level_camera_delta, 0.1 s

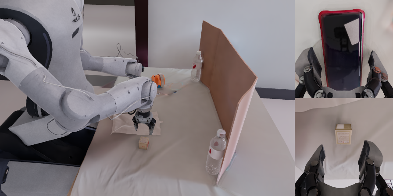R -14 727 766, 1 100 9, 98 1 -22, 70. L -63 817 1282, 11 88 46, 95 4 -30, 99. Camera 827, 0 57 82, 100 0 0

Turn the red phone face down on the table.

R500500500500500500501 L500500500500500500496
